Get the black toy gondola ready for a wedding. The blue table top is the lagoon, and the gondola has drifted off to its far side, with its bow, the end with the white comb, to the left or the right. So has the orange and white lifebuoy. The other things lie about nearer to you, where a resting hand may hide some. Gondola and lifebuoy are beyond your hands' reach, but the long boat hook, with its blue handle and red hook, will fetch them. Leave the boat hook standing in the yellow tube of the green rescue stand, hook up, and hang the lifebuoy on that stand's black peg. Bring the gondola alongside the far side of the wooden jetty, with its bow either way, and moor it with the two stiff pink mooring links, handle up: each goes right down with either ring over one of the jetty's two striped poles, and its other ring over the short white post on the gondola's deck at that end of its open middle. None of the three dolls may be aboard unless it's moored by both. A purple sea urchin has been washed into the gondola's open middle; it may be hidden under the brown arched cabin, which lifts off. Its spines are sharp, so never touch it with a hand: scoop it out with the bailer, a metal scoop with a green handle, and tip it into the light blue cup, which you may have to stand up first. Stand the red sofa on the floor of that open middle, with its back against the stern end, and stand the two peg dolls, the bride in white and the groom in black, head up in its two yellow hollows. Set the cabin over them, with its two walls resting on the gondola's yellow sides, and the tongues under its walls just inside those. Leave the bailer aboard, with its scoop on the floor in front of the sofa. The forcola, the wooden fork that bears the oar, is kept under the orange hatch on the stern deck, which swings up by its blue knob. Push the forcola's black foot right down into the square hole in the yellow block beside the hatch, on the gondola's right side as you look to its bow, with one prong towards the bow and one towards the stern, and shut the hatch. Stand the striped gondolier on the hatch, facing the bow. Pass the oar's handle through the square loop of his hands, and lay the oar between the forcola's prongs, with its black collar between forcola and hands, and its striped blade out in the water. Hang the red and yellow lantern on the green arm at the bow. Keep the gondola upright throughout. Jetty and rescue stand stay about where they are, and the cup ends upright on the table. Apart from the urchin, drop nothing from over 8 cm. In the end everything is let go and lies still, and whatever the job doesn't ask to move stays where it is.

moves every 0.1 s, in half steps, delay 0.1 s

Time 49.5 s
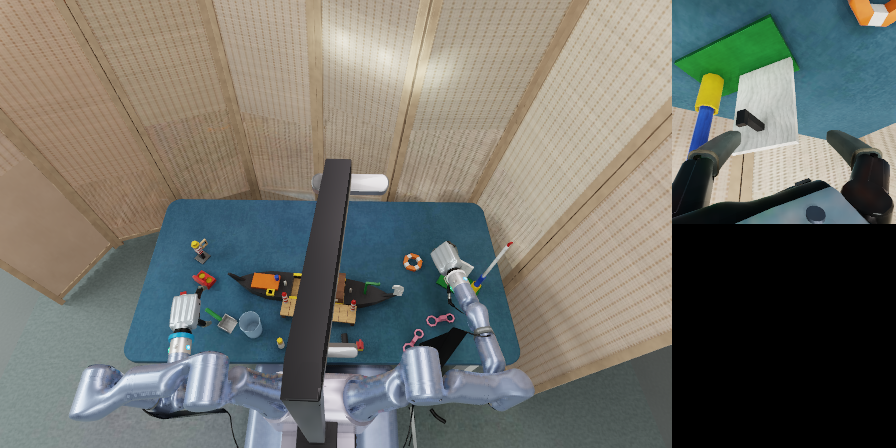C556 R603796409548582530451497587069e604742292 L397788364527585546482458589098e369721290

R464528524488502518507
R468530522489502517509
R468538522487504520509
R463538523488502518506
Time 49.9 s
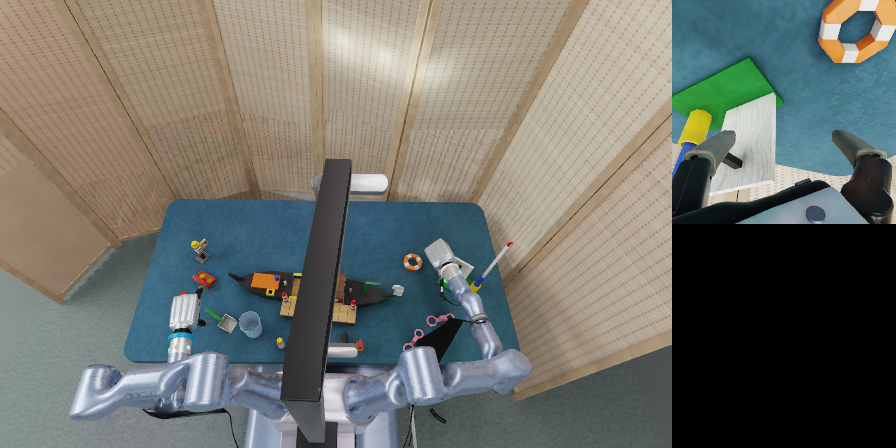C556 R596803413536591520454498589078e605739302 L397788364527585546482458589098e369721290

R478522514493502510500
R482520509493502510508
R482522509493502510508
R481520511493500510506
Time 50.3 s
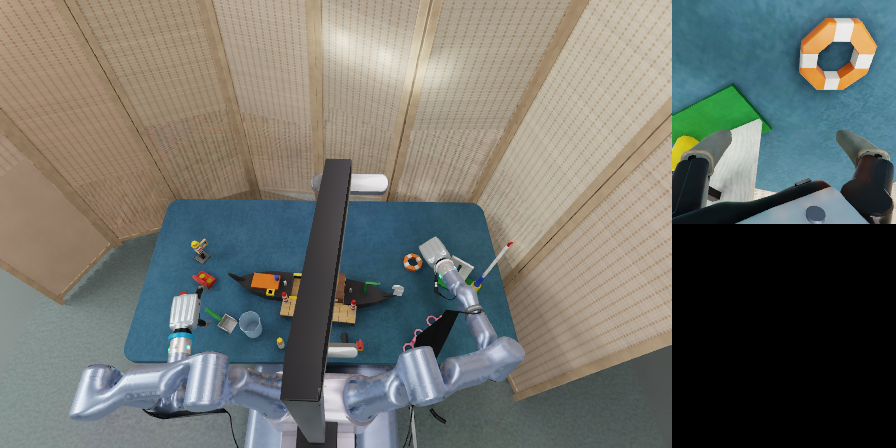C556 R592808417528595515455499590084e603739308 L397788364527585546482458589098e369721290

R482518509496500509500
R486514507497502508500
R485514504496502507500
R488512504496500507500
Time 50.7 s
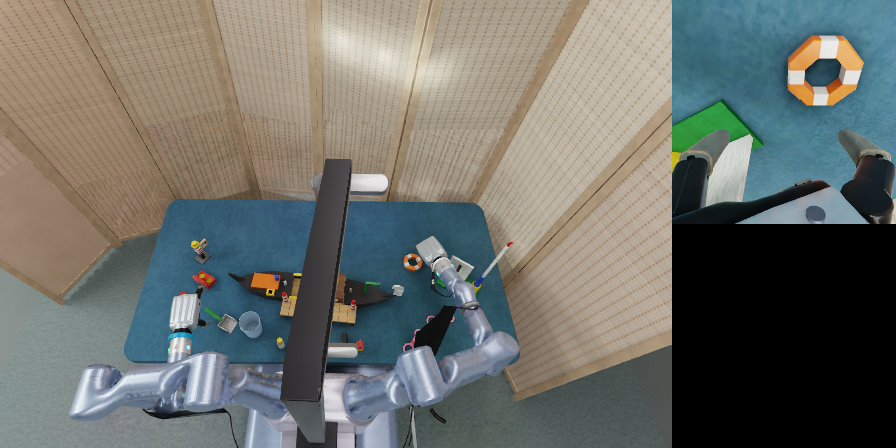C556 R589811419523597512456499590086e602741312 L397788364527585546482458589098e369721290

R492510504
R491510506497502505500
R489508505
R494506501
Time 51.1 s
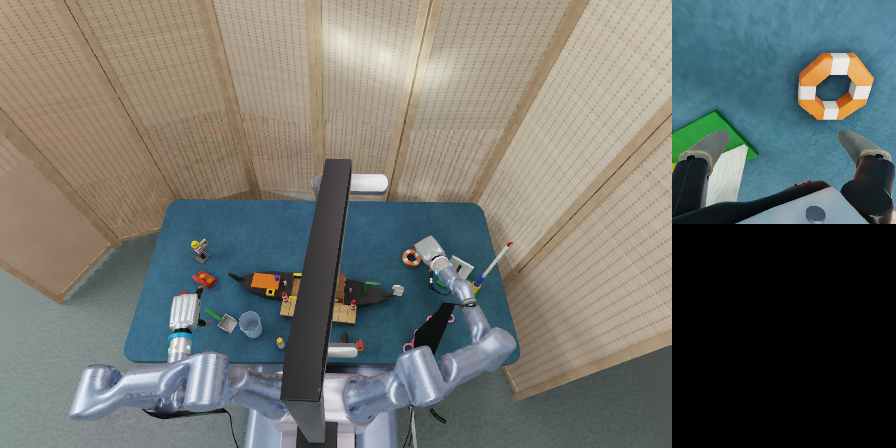C556 R587812420520598510457500590086e601741314 L397788364527585546482458589098e369721290

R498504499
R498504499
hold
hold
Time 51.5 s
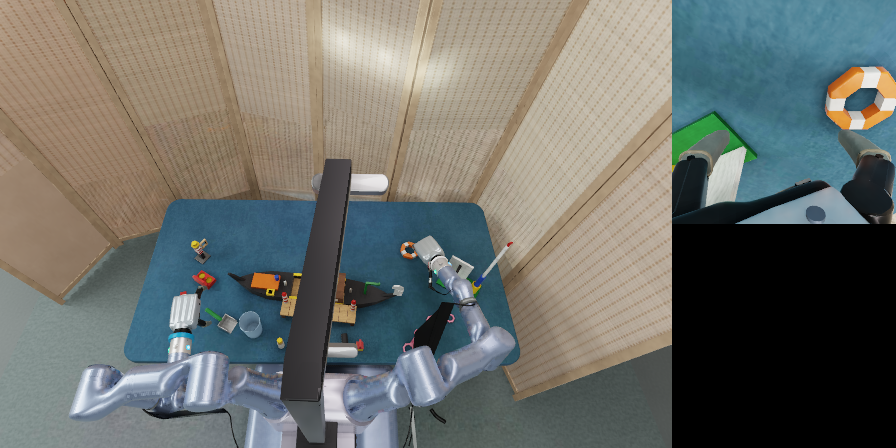C556 R587813420519598509457500590086e601740314 L397788364527585546482458589098e369721290

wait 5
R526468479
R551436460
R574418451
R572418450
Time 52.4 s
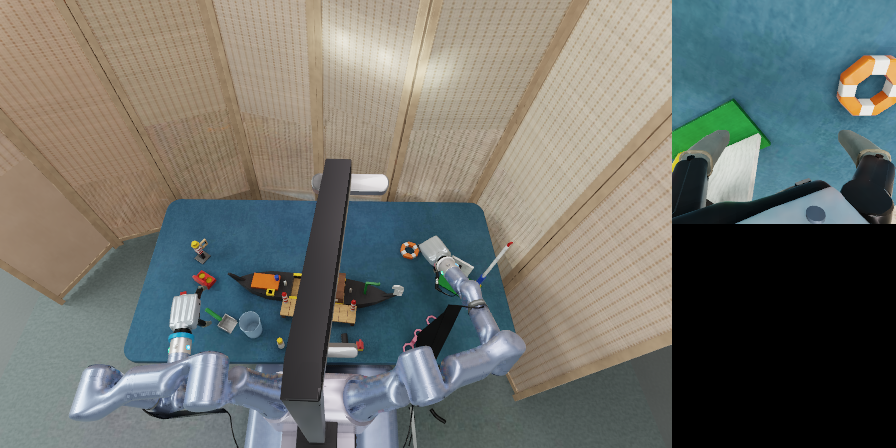C556 R592805415518598509457500590086e605735310 L397788364527585546482458589098e369721290

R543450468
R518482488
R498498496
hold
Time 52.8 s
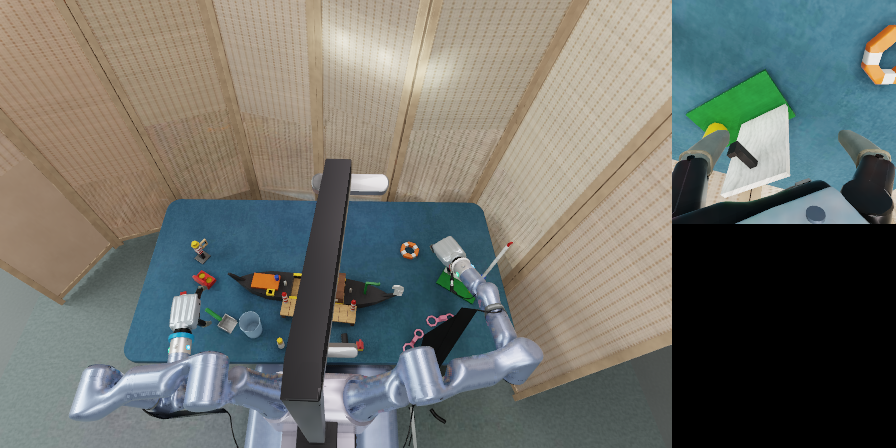C556 R599797410519598509457500590086e609727304 L397788364527585546482458589098e369721290

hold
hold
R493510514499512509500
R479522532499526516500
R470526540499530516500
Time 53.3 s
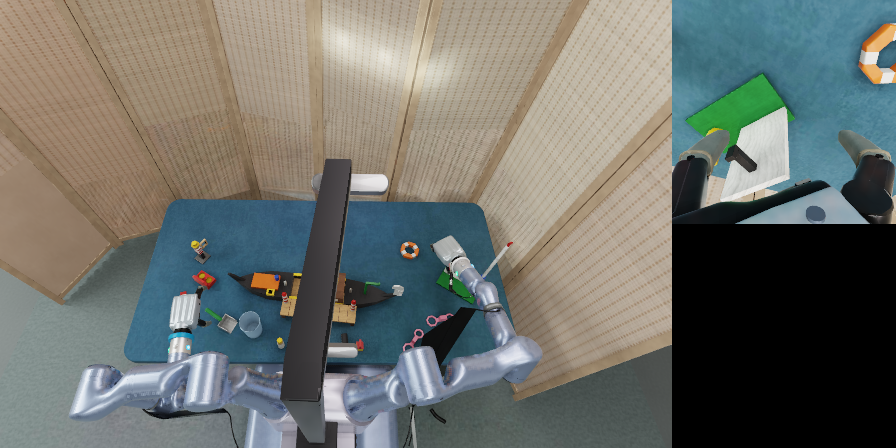C556 R598798412516598508463499593086e608727306 L397788364527585546482458589098e369721290

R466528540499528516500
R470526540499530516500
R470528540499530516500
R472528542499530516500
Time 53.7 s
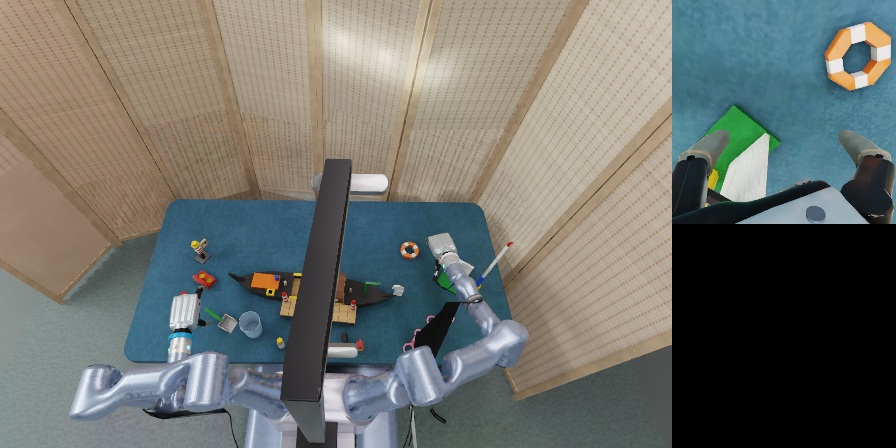C556 R593804420505600504484496599086e605729315 L397788364527585546482458589098e369721290

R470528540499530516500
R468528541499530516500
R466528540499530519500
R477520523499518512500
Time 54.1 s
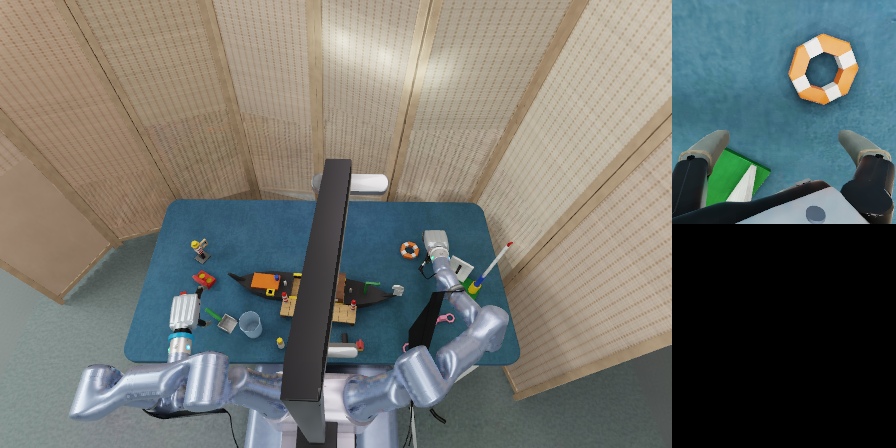C556 R588809428494600504506496600086e598733325 L397788364527585546482458589098e369721290

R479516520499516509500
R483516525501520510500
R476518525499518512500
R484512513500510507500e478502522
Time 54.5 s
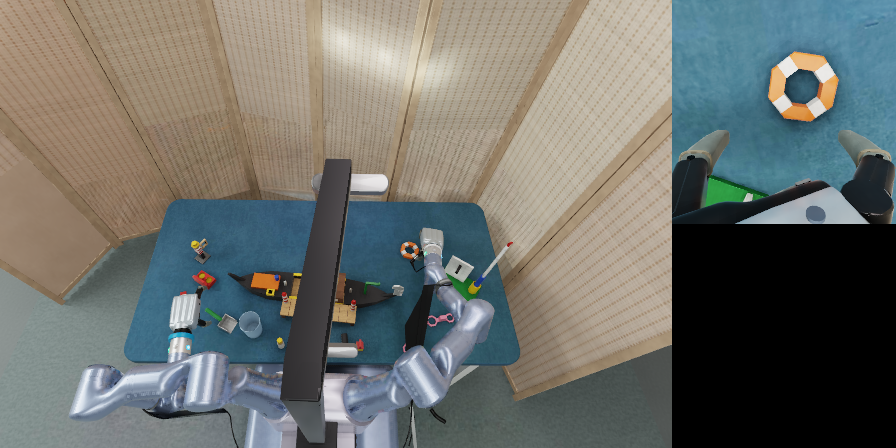C556 R585812433488599505520497598086e592736331 L397788364527585546482458589098e369721290

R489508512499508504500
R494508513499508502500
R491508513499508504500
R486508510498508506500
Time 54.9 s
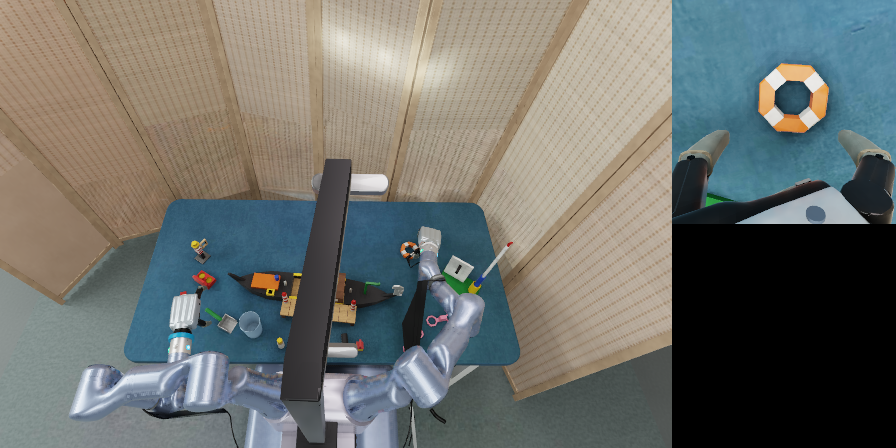C556 R583814435484599506526499596086e588737335 L397788364527585546482458589098e369721290

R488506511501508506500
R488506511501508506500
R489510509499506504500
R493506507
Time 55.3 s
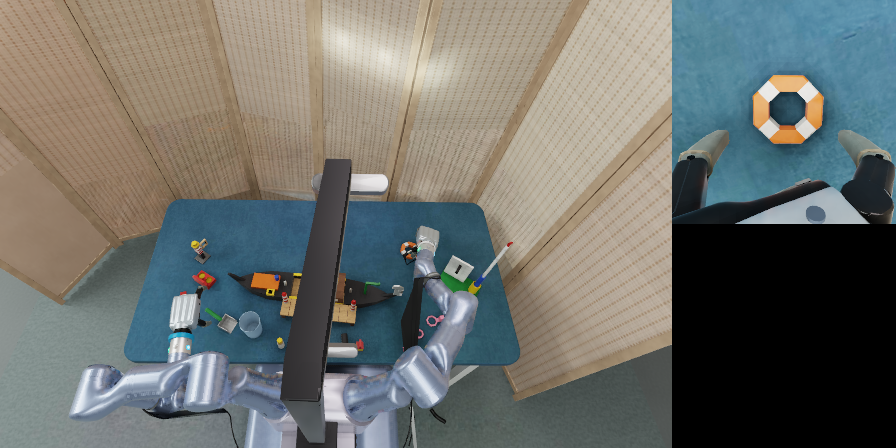C556 R582815437481598507532500595086e585738337 L397788364527585546482458589098e369721290

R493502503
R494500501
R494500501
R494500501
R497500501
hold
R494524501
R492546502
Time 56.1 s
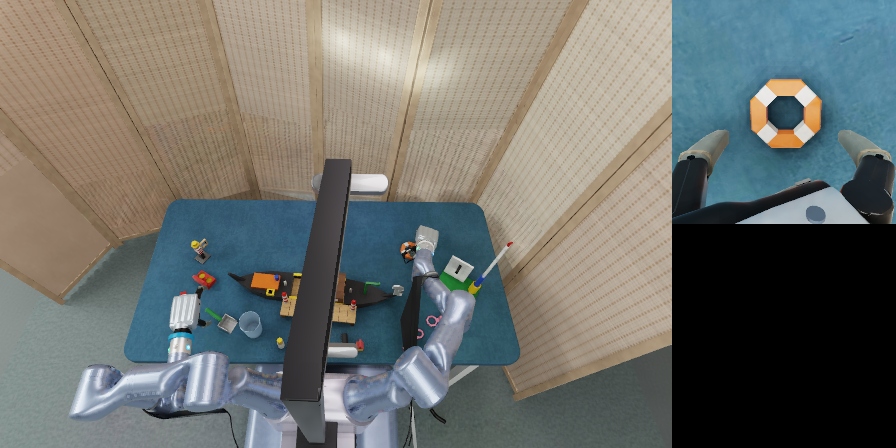C556 R581816438481598507533500594086e583739338 L397788364527585546482458589098e369721290

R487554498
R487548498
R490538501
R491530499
